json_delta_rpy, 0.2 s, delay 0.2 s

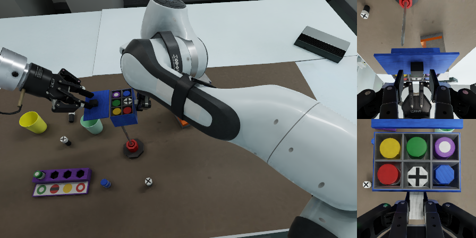R 533 87 266, -5 34 -94, 100 7 -3, 19. L 524 227 329, 5 -64 -77, 100 8 0, 39. Camera 145 -5 810, 51 -5 -86, -10 -99 0

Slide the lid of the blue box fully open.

{"right": {"position": {"x": -0.2, "y": 0.8, "z": -0.1}, "grip": 0.00}, "left": {"position": {"x": -0.5, "y": -0.6, "z": 8.3}, "grip": 0.47}}
